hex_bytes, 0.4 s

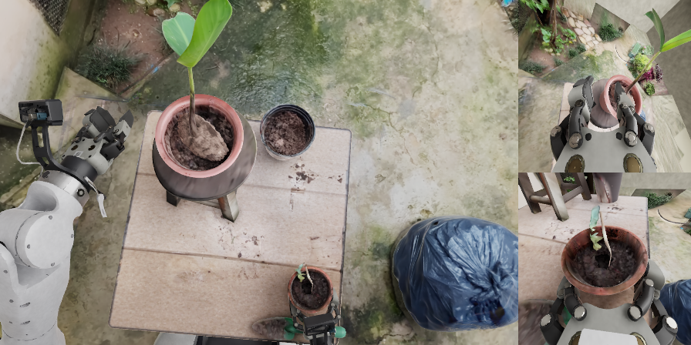R 176 1078 -72, -16 25 95, 99 0 17, 104. L -216 694 245, 33 38 86, 87 -48 -12, 34. Camera 1117, 4 98 21, 100 -4 0

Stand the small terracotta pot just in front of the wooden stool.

8D97FA7D18008008007AF800800800800800800B50
